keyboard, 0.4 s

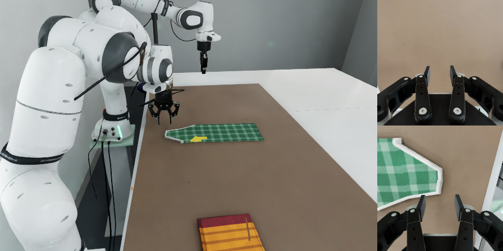R -111 530 977, 0 100 0, -100 0 -8, 50. L 81 394 1327, 0 100 0, 5 0 -100, 41. Camera 595, 0 49 87, 100 0 0

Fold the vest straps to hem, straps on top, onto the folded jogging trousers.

L> r1 x1
